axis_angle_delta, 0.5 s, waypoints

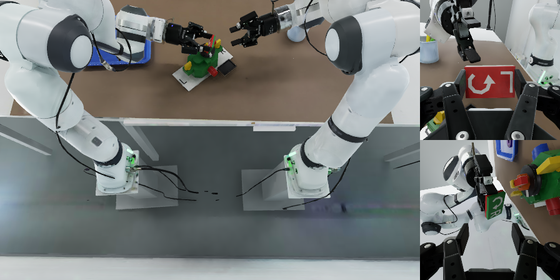R 394 -74 192, -32 94 -13, -11 -17 -98, 63. L 378 12 177, -17 -98 -11, -98 16 13, 62. Camera -281 14 1001, 31 -1 -95, 1 -100 1

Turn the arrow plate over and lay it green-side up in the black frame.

right position: -1.7 3.7 0.4; rotation: 0.79 0.43 -0.44 16.9; gripper: 6.4
left position: -1.5 2.8 2.9; rotation: -0.76 0.43 0.48 16.8; gripper: 2.1
